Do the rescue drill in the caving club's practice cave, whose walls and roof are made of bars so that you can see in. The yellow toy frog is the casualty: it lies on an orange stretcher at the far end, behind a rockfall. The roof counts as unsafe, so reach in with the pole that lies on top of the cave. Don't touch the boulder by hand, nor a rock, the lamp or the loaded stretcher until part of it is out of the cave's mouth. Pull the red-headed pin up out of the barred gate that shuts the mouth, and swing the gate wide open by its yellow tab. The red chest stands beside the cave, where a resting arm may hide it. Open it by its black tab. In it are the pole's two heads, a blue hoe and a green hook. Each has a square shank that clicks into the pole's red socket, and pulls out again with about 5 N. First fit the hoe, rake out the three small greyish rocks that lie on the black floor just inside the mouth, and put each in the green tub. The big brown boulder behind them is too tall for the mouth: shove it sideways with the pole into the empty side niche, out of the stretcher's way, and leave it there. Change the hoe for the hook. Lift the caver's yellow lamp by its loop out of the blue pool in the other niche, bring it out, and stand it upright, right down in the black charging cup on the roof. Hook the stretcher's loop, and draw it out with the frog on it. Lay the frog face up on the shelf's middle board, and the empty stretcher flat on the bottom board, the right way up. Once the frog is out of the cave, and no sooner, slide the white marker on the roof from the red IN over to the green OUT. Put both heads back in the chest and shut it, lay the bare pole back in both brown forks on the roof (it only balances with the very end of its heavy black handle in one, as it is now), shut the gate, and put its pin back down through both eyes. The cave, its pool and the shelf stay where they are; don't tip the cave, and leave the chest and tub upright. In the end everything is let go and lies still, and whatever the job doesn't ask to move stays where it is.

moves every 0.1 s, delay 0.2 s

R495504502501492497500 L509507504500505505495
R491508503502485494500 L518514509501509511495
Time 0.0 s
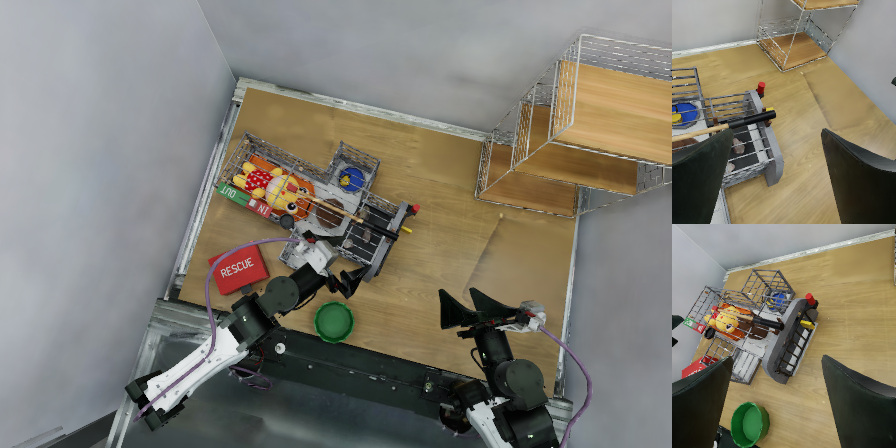C579 R568697255483522596589546505082 L514698275578513561562472427082

R492513506502481491494 L526522516500512516487
R493515508503479490494 L529522521500513517490
R492511508504479490495 L526519519500513515493
R494511508504479490495 L523516518501513515490
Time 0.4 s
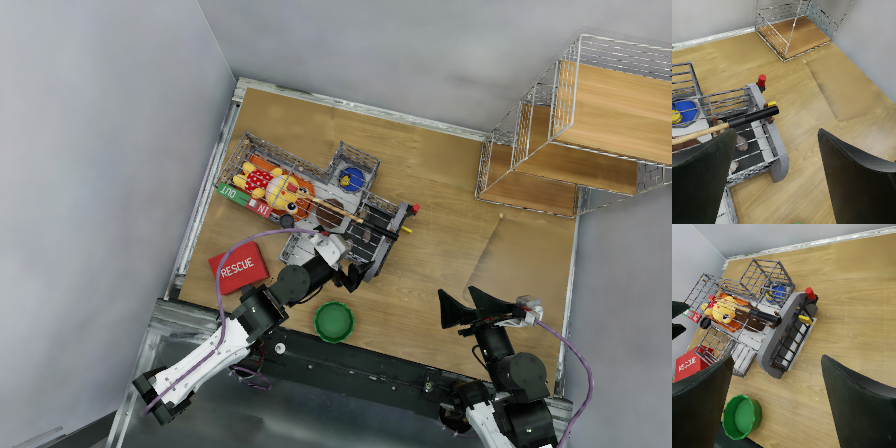C579 R568700256478524595590543509081 L517702277579520558561476424075

R495511508505478489495 L524510519502513514491
R497510508505480490500 L523507519502512512493
R499513509505480490495 L524515520500512514491
R499514509504479489500 L523520520499512515491
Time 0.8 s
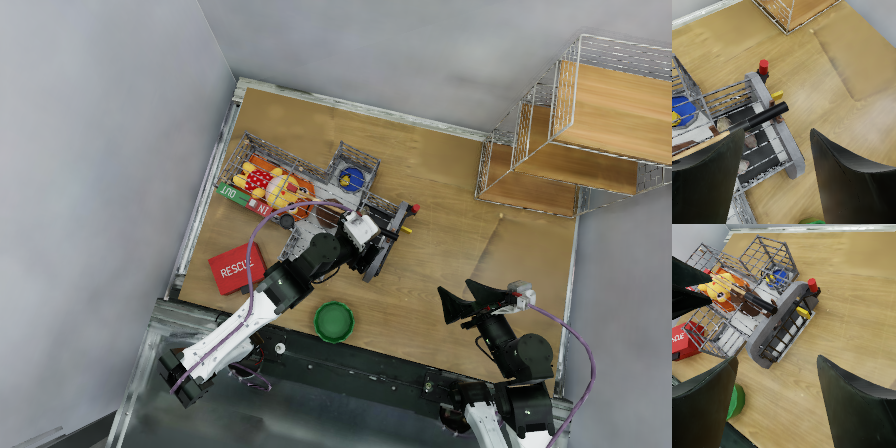C579 R569706259465529589591535524073 L526712286579538547556484419060

R499513508504481490500 L521515518499511514493
R500513507504480489495 L522516520499512514491
R500513507504479489500 L522517520499512515492
R501509505504482490500 L518511517499511512494
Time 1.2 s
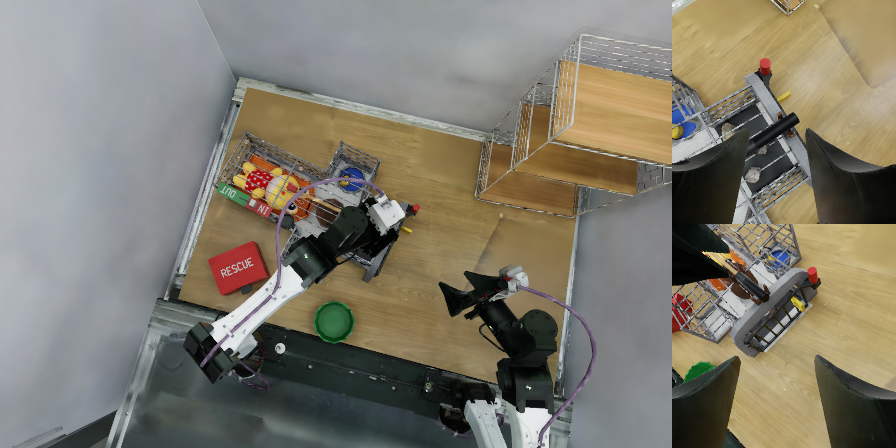C579 R571713263455535582589529536068 L534720293577551539550490414050

R502511506503480490500 L519514518499510511493
R502509506504478489500 L519515518499510512493
R501502505505482491500 L515507514500508508495
R501507505503481491492 L519510516501508506494
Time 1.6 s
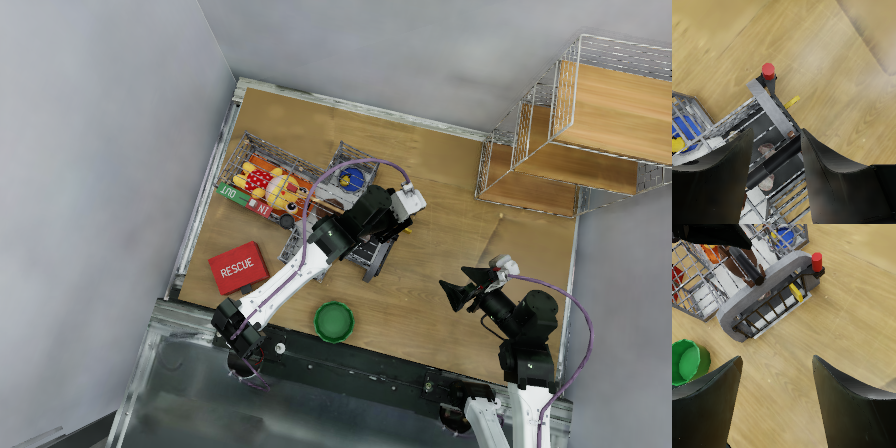C579 R572720266446541574584522549064 L541725300572561532544495410040

R501509503503480491492 L519515515501507505495
R501505504503482493494 L520507515502506502500
R503511505502481492495 L522512515503505499500
R502514503501479491495 L520517511503504497500
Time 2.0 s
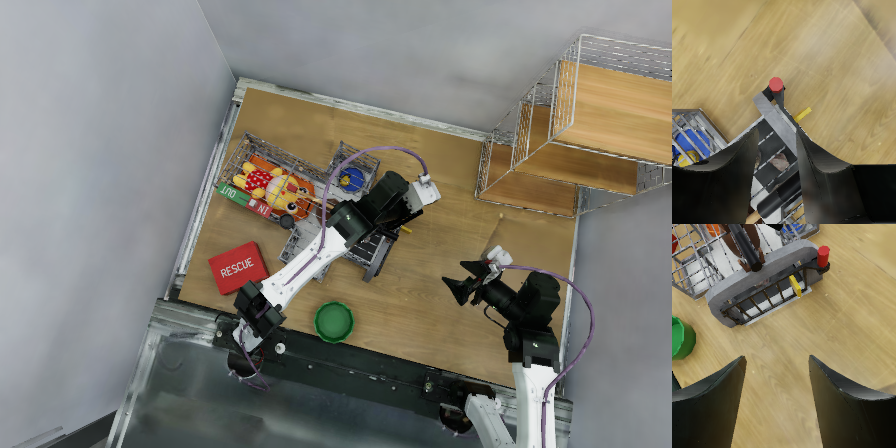C579 R574725269439547564577515562057 L547730306569566529539499408033

R504515507502477490492 L516521507502503498500
R505517509501476490495 L514525505501502498500
R502511504501481493500 L509524501
R502508504502482494495 L507516500
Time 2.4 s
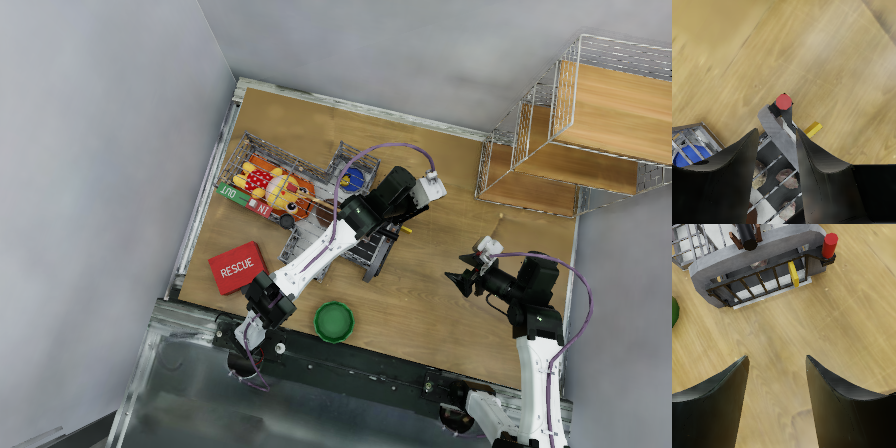C579 R576732272435554553567510573050 L551736310569566529538500408033

R501505503502484495495 L507505500
R502504506502485495500 L508499501502501498500
R501503504501489497500 L507499500
R500503501500490498500 L506499499
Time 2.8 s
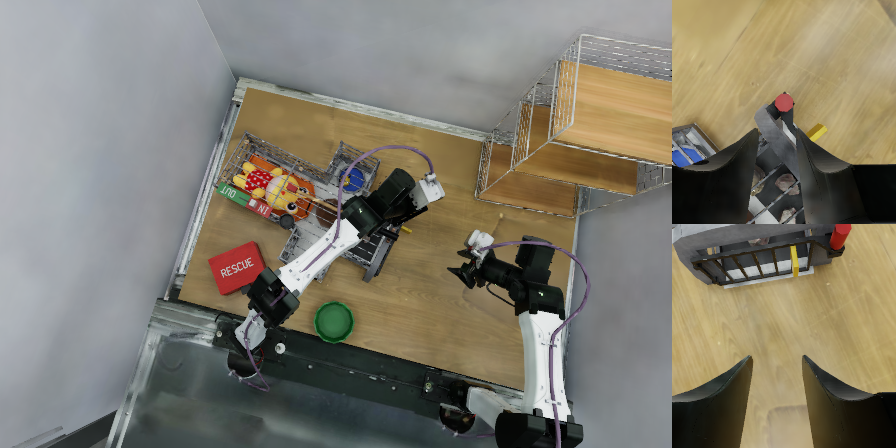C579 R578736275432560543557505582045 L551741310568568528538500408033

R499502500501492498500 L506500499
R500501502501492498500 L506499499
R500503502500493498500 L506500499
R500502503500493498500 L506500500
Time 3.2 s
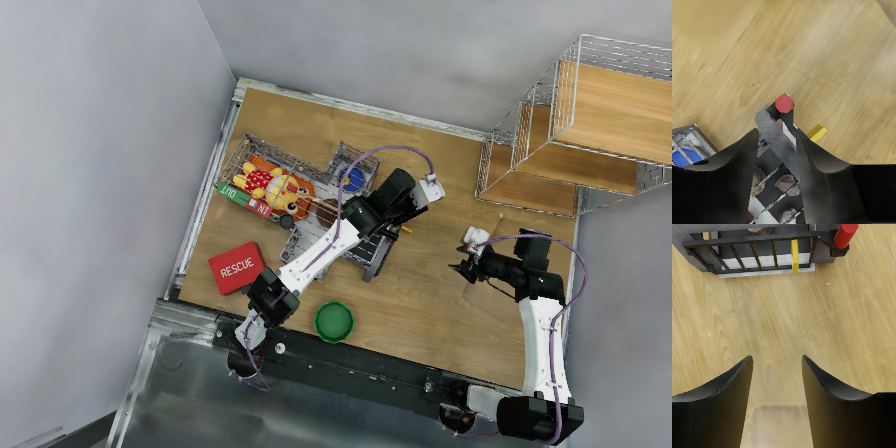C579 R579739278431562537549502587044 L551741310568567528538500408033

R500502503500493497500 L505500500
R501502502500494497500 L505499500
R500500500499495498500 L506500500
R499498498499497499500 L506500500
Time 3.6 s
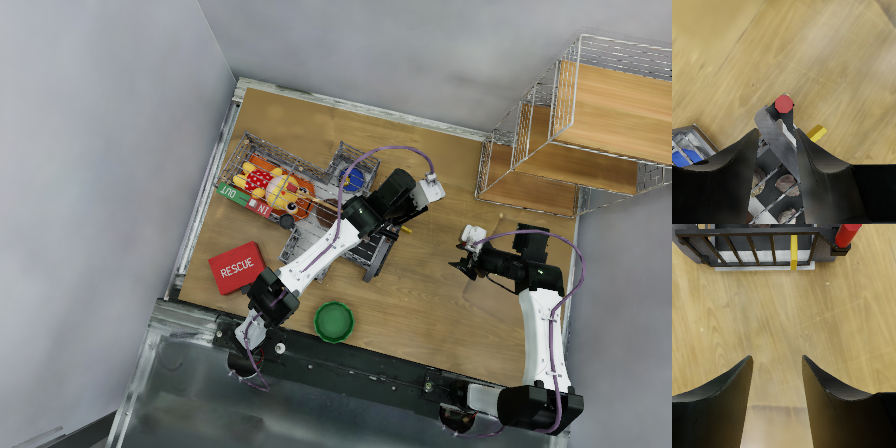C579 R579741280431564534544501590044 L552741310568567528538500407033

R499496497 L506500500
R498496497 L505500500
R498496497 L505499500
R498495497 L505500500
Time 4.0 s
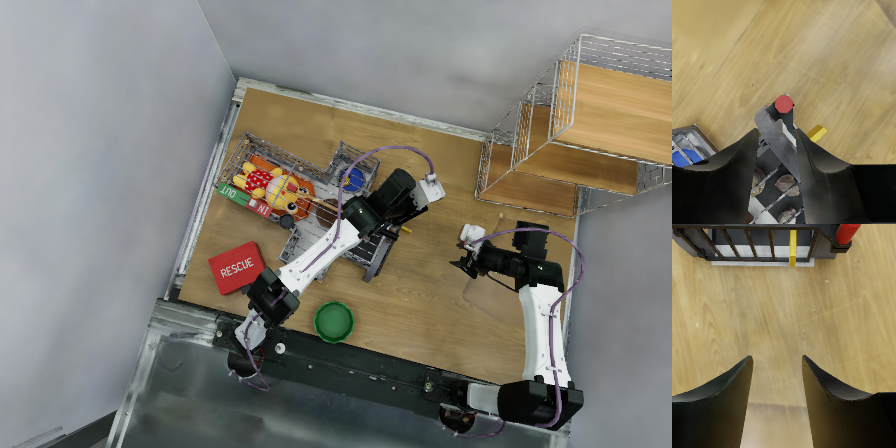C579 R580742280431565532542500591044 L552741310569567528538500407033

R498495497 L504500500
R498495497 L504500500
R498495497 L504500500
R498495497 L504500500
R498496498 L504500500
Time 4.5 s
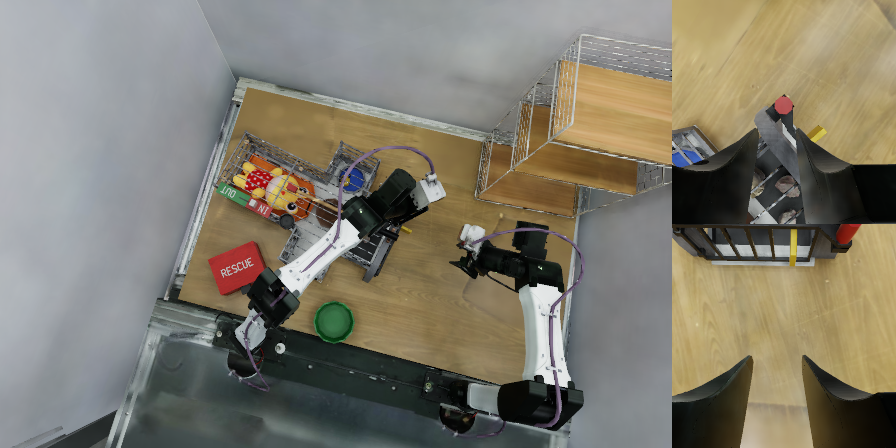C579 R580742280431565532542500591044 L552741310569567528538500407033

R498498498 L504500500
R498499498 L503500500
R498499499 L502499500
R498499499 L501498501
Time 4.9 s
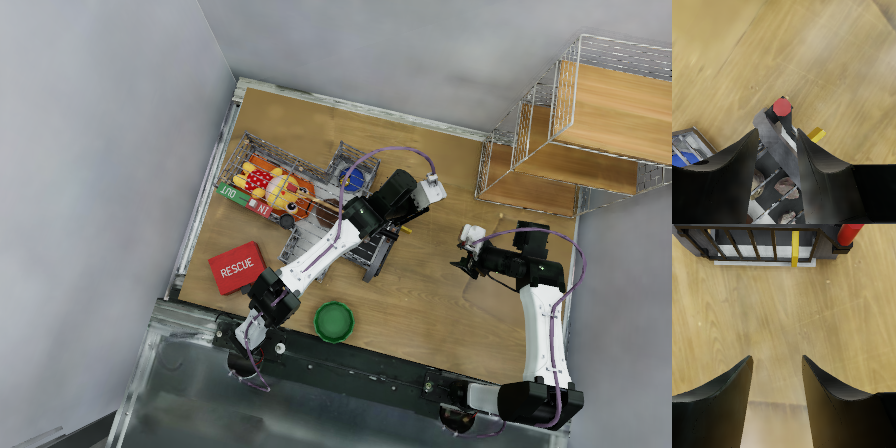C579 R580741280431565531542501591044 L553741310569567528537500407033

L500498501
L500498501
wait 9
L502497502
L504497503501500498500
L507497504
L509499505501499498500
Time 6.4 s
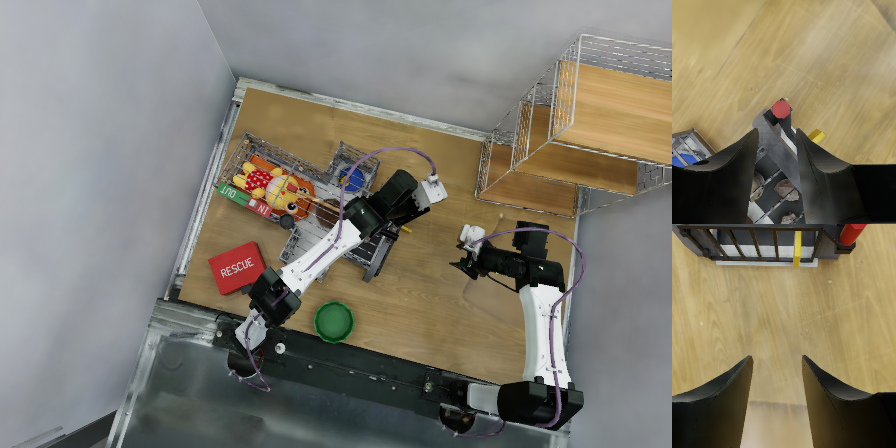C579 R580741279431566531542501591044 L553741310569566528537500407033

L511502505
L511504504
L510505503
L509504503
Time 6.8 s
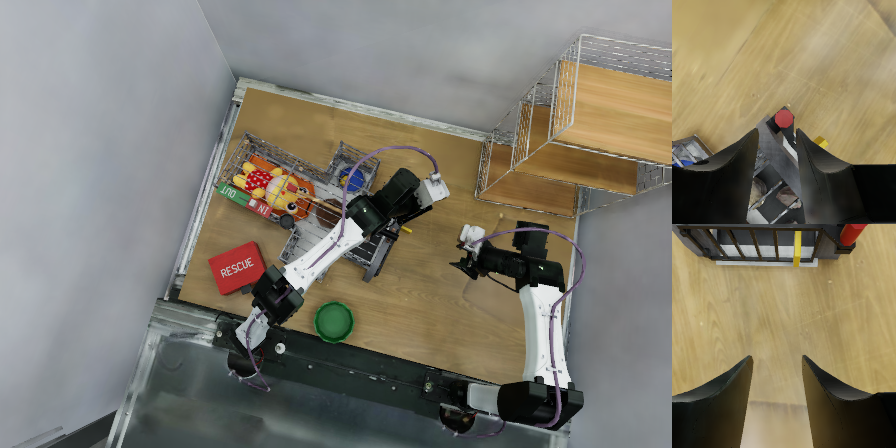C579 R580741279431566531542501591044 L555742311570566528537501407033

L509503504
L509503504
L507504502
L505504499499499500500
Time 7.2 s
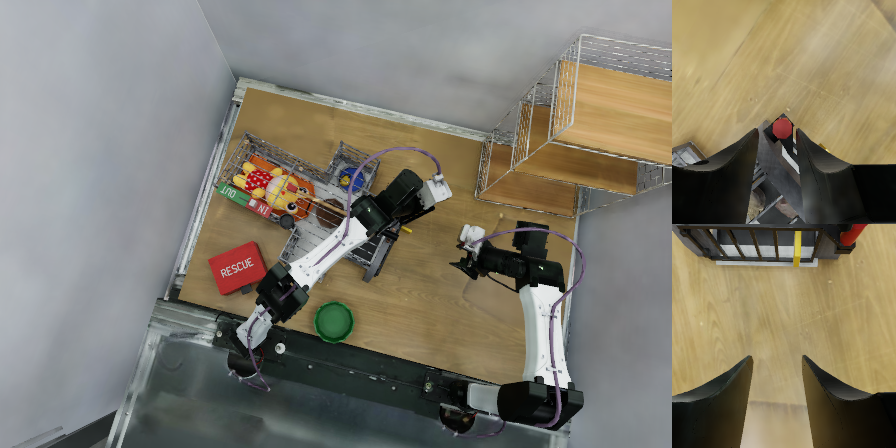C579 R580741279431566531542501591044 L557745312570566528537501407033

L503502498499499500466
L502502498499499500466
L501501499499499500478
L501501499499499500482
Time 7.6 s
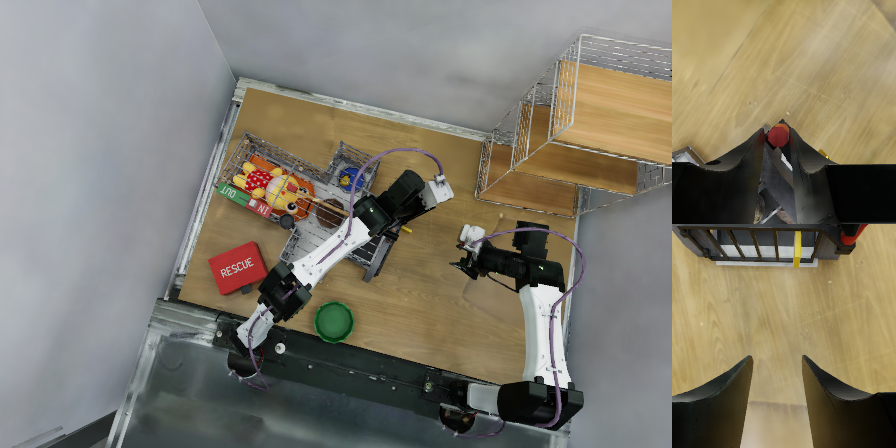C579 R579741279431565531541501591044 L559746312570566528536501407020

L501500499499499500482
L501501499499499500482
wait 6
L497497497497498501490
L493493495496498503490
L492486494496499504490
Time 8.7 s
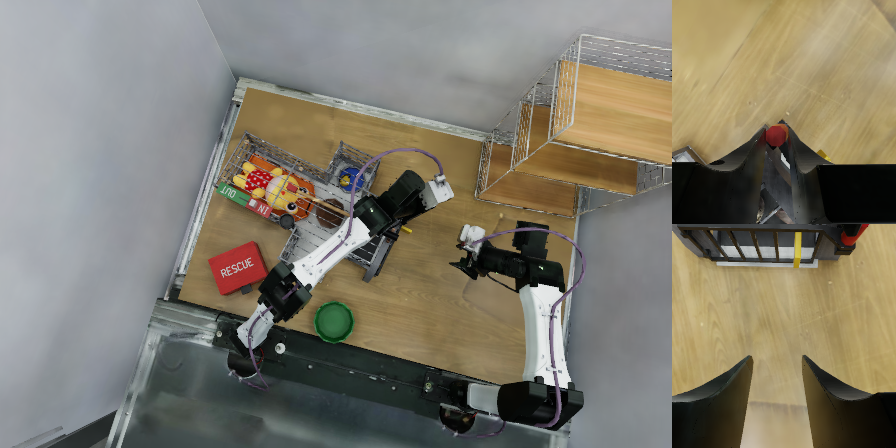C579 R579741279431565531541501591044 L559746312570566528537501407018

L491479494496499503490
L491475493497500503490
L490476493497500503490
L493476496498500502490
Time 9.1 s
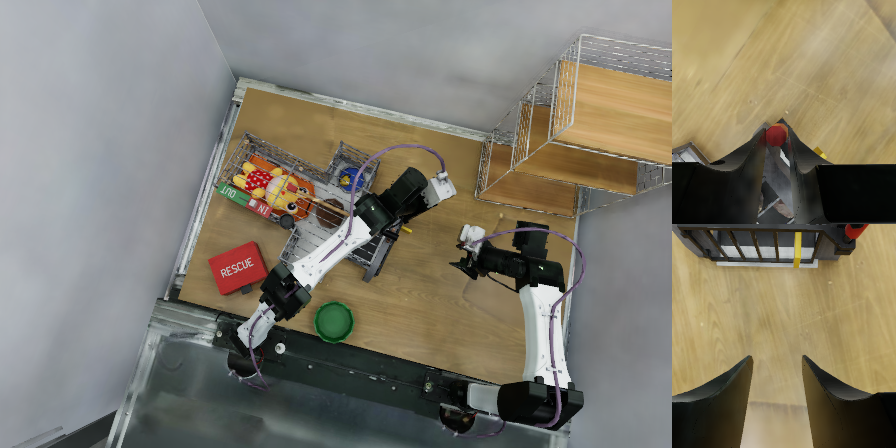C579 R579741279431565531541501591044 L559742312569567528538500408018

L496475498499499501490
L489481507501495499490
L481487514502492498490
R496501511502502500500 L466494519501487499490
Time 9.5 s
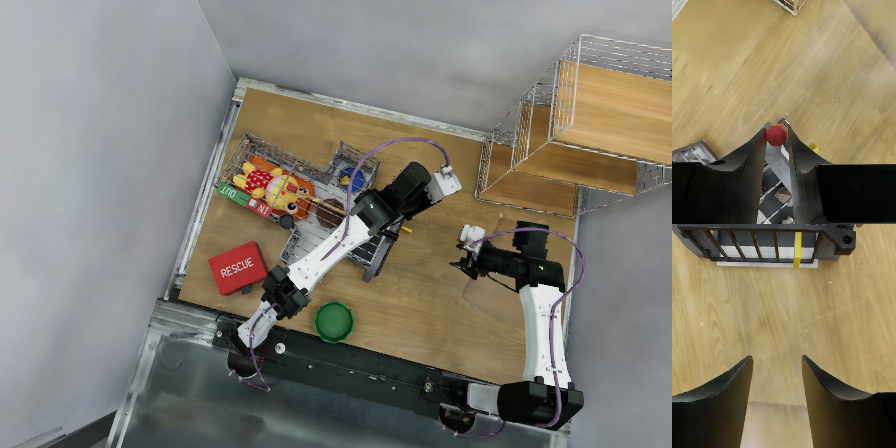C579 R579741279431565531541501591044 L559733312570565529538500408018

R491501521504503500500 L456487524501484498490
R491501525505504499500 L457474525504485496490
R484505531504504499500 L455465527506484495490
R479509534503505499500 L444468532507481498490
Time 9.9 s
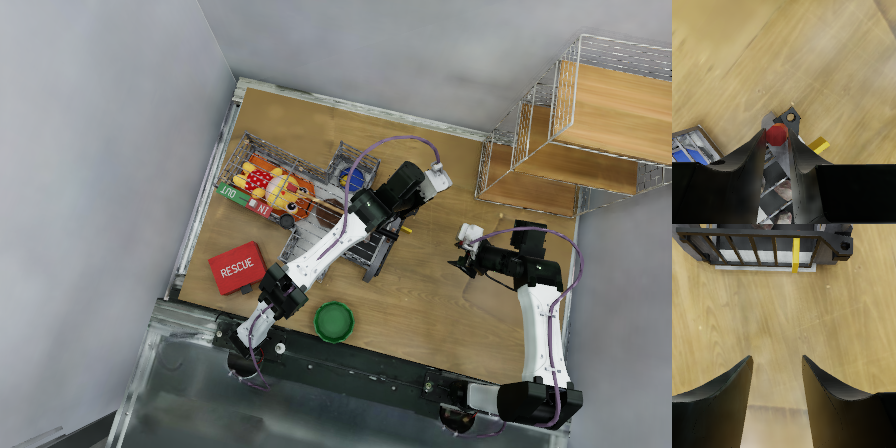C579 R578741280431565531541500591044 L555739314565569531545498411018

R482512532501505499500 L442474533506481501490
R478517533500504498500 L438484532504482503490
R480517533500505498500 L451490521502486502490
R485515530500505497500 L464496508500491502490
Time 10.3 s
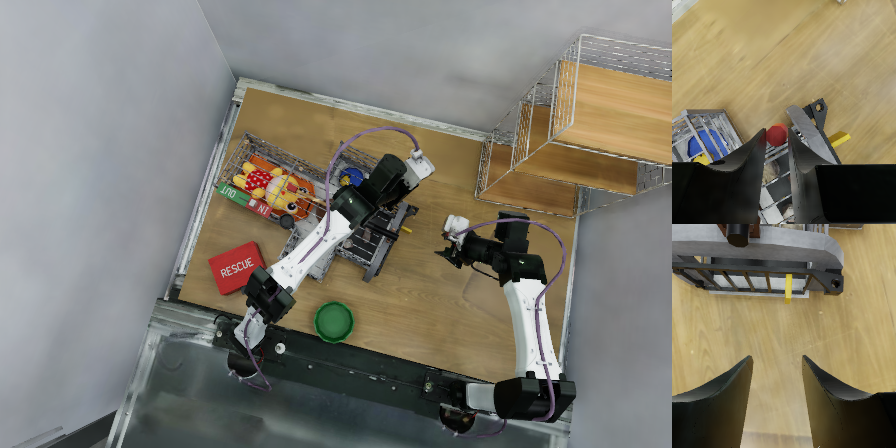C579 R570740287429562533540497591044 L545734320563566541556498417018

R484518525500504497500 L477492502501495500490
R488518521500504497500 L485485500502497499490
R490519519500504497500 L488482500503498498490
R495516516500504497500 L489480501503498498490
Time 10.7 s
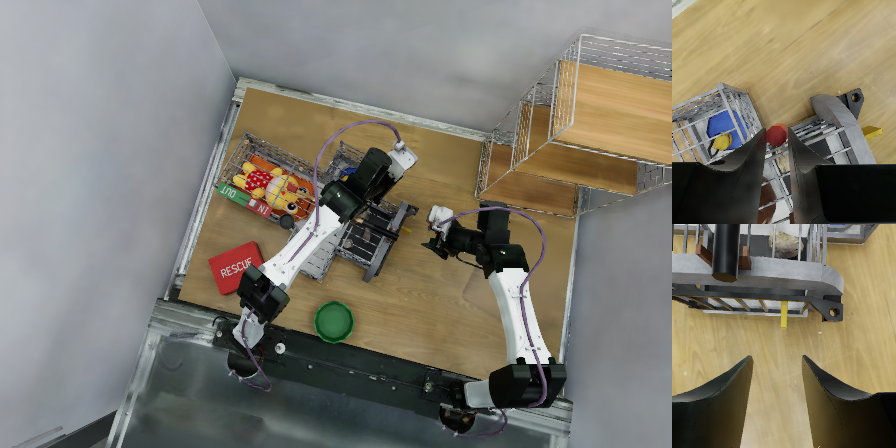C579 R562744293428562532540499592044 L535737325556569546564499424018

R498516513499504497500 L489480500503498498490
R500516511499504497500 L489480500503498498490
R500517510499503497500 L489480500503498498490
R498518509499503496500 L489480500503498498490
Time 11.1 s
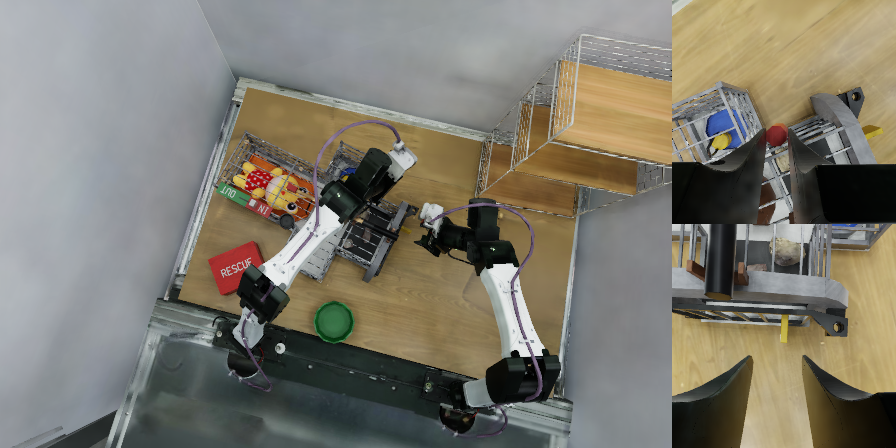C579 R558746294428562531539500592044 L535737325556569546565499424018

R498519508499503496500 L489480500503498498490
R499519507498503496500 L490482500503499498490
R499520507498503497500 L491487500502499498490
R502520506498503497500 L492491500
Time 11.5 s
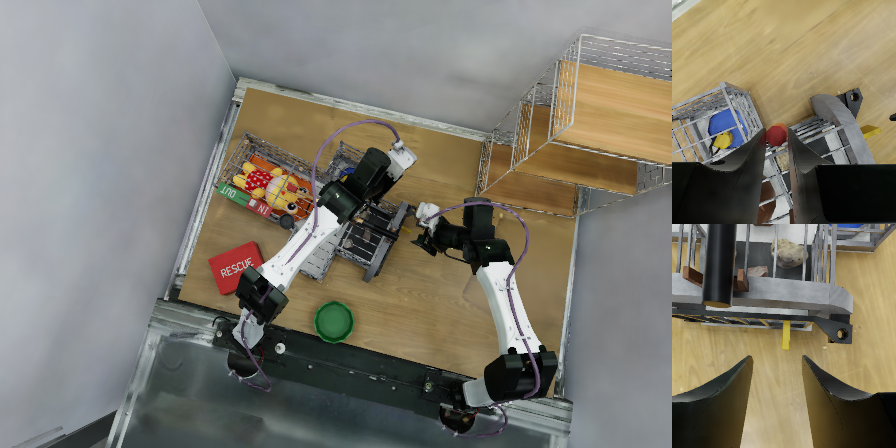C579 R556748295428563530539500592044 L535735325556568547565499424018

R503518507499503497500 L492492500
R504516506499504497500 L492492500
R505515505499504497500 L492491500
R505516505498504497500 L492491500
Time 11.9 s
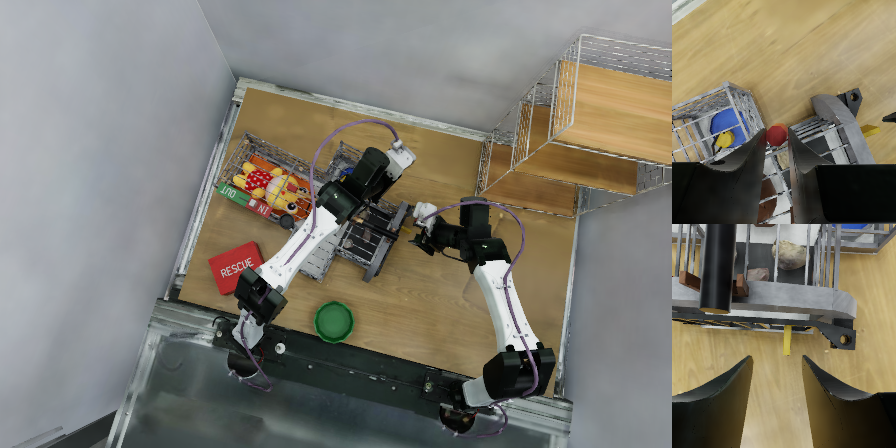C579 R555749295428563529538501592044 L534734325556568548565499424018

R505516504498503496500 L492490501
R505516504498503496500 L492490501
R505516504498503496500 L492490501
R505516504498503496500 L493490501
R505516504498503496500 L493490500
R505516504498503496500 L493490500
R504514503499503497500 L493490500
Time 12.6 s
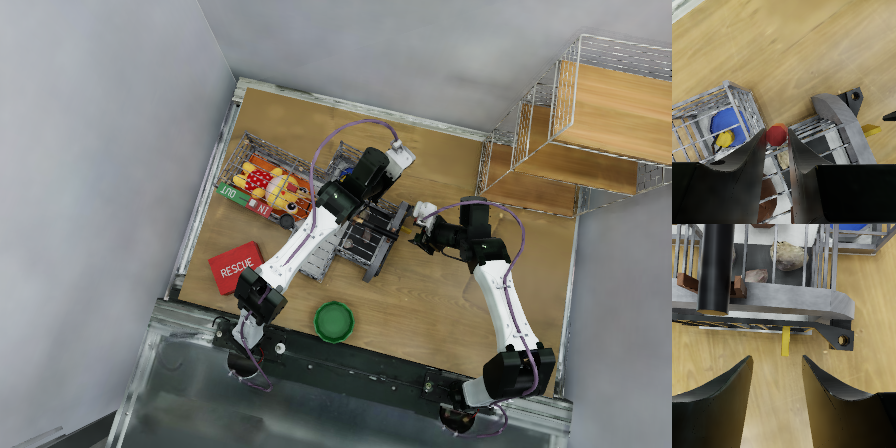C579 R555749295428563530539501592044 L534734325556568548565499424018

R504509502499502498500 L493490500
R502504501 L493490500
R501503500 L494490501
R501503500 L496492502
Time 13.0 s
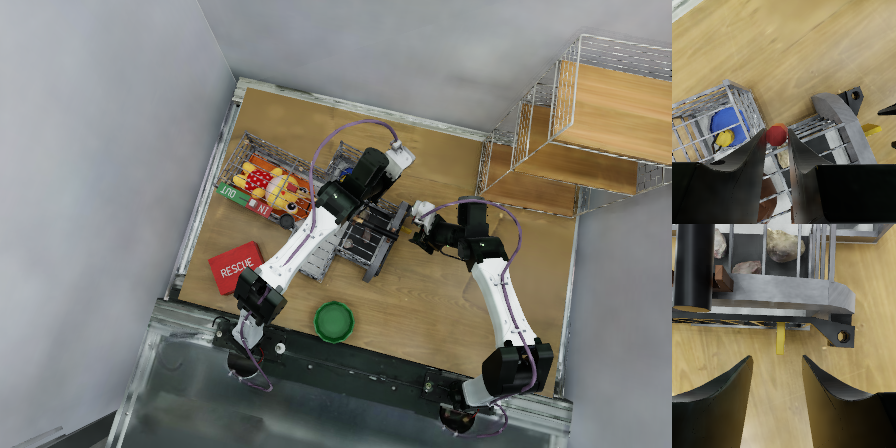C579 R556752296430565530540501591044 L534734325556568548565499424018

R501502500 L498497501
R501502500 L500502501
L500504500
L500503500
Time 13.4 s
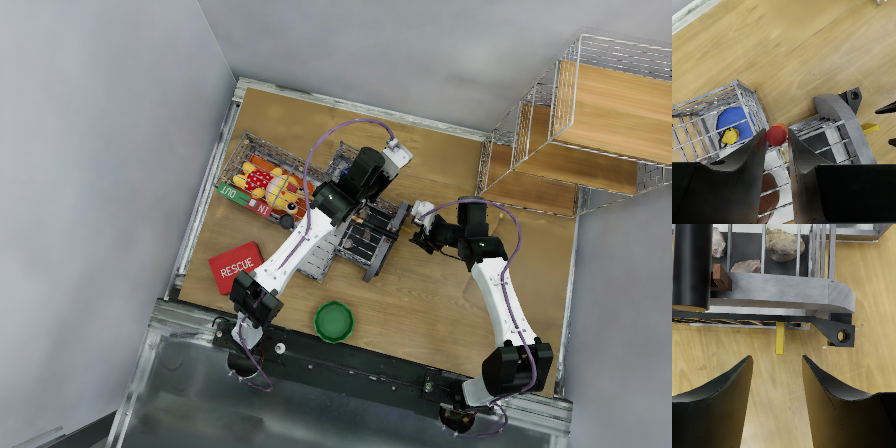C579 R556753296431565530541501591044 L532731325557566550566500425018

L500503500
L500503500
L500504500
L500503500
L500503500
L501502501
L501502501
R499503502501501500500 L501502501500500501505
R498503505 L501502501
R495506506501502500500 L501502501
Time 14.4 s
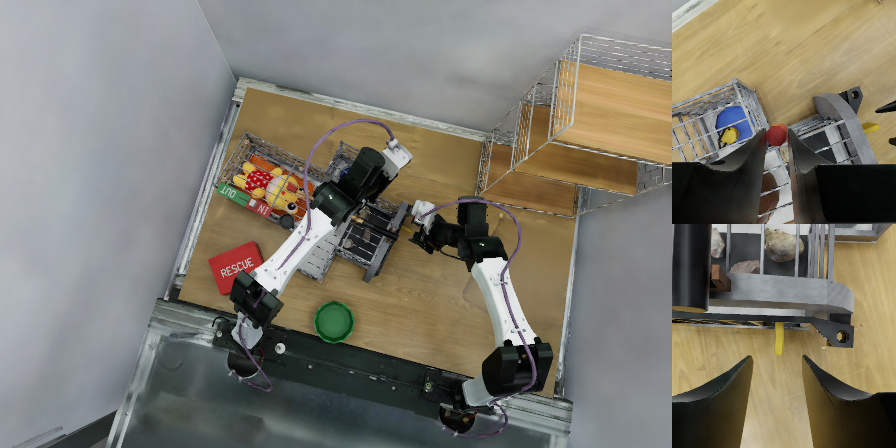C579 R556753297431565531541501591044 L532731325556566549566500425018

R493508508 L501502500
R490510506 L501502500
R489512505 L501502500
R491509502 L501502500
